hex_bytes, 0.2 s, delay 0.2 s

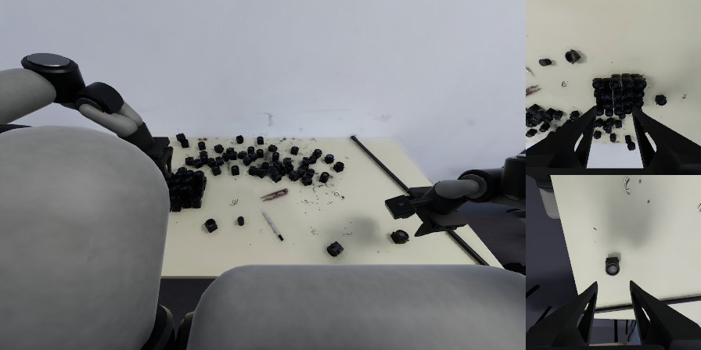R 386 431 238, 0 100 0, -9 0 100, 48. L -271 340 333, 0 100 0, -100 0 0, 54. Base. Camera 510, 0 72 69, 100 0 0

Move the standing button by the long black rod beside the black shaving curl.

81C80382F7FA80C7F1741800800800800800800647800800800
